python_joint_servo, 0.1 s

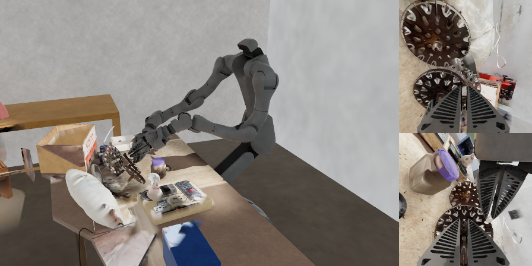R joints -44 -26 -29 -60 -36 40 25, 508 8 80, 50 78 -36, 54 5 84, 13. L joints 65 -3 15 -104 -94 -4 51, 541 44 133, 82 -24 -52, 53 -2 84, 11. Base. Camera 823 1754 868, -34 -88 -34, -93 36 0
right.servo_j([-0.770, -0.451, -0.511, -1.049, -0.627, 0.698, 0.430])
right.gripper.move(0.013)
left.servo_j([1.139, -0.044, 0.255, -1.821, -1.646, -0.068, 0.889])
left.gripper.move(0.011)
base.move(0.000, 0.000, 0.000)

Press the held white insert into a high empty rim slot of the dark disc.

right.gripper.move(0.000)
left.servo_j([1.139, -0.044, 0.254, -1.819, -1.647, -0.067, 0.888])
left.gripper.move(0.008)
base.move(0.000, 0.000, -0.001)
